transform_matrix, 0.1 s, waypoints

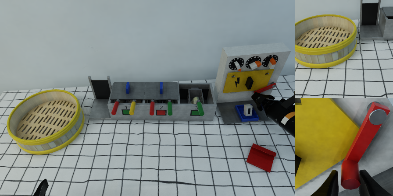R 500 -320 55, 94 25 -23, 4 -75 -66, 20. L 178 292 164, 96 -2 -27, -3 -100 -2, 100. Camera 5 20 564, 71 3 -70, -1 -100 -5
right matrix: 0.339 0.036 0.940 0.500 -0.611 -0.752 0.249 -0.320 0.716 -0.658 -0.232 0.055; gripper: 0.020
left matrix: 0.273 -0.029 0.961 0.178 -0.030 -0.999 -0.021 0.292 0.961 -0.023 -0.274 0.164; gripper: 0.100

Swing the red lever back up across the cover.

right matrix: 0.303 0.034 0.952 0.499 -0.690 -0.682 0.244 -0.315 0.658 -0.731 -0.183 0.075; gripper: 0.019
left matrix: 0.273 -0.029 0.961 0.178 -0.029 -0.999 -0.022 0.292 0.961 -0.022 -0.274 0.165
